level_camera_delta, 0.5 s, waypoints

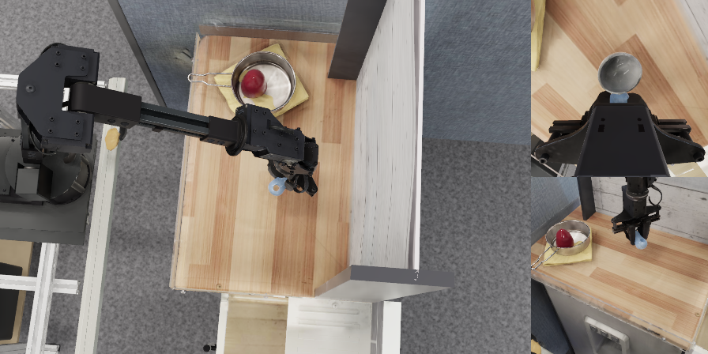R 28 907 202, 0 100 0, 75 0 -66, 19. Camera 959, 0 98 22, 100 0 0

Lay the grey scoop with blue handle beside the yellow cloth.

R473504520500543500487
